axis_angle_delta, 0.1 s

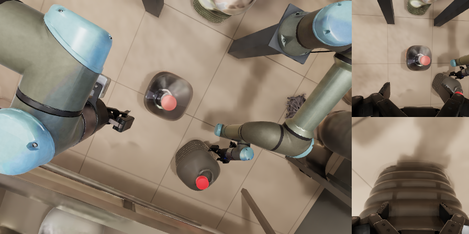R -704 -451 165, -51 24 -82, -42 -91 -1, 87. L -461 170 988, 0 -12 -99, 0 -99 12, 87. Camera -314 85 1531, -18 -14 -97, 43 -90 5

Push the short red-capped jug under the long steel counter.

right position: -1.4 0.5 0.9; rotation: -0.01 0.93 -0.36 1.1; gripper: 8.8
left position: 0.0 0.0 0.0; rotation: 0.56 -0.77 0.31 0.1; gripper: 8.7
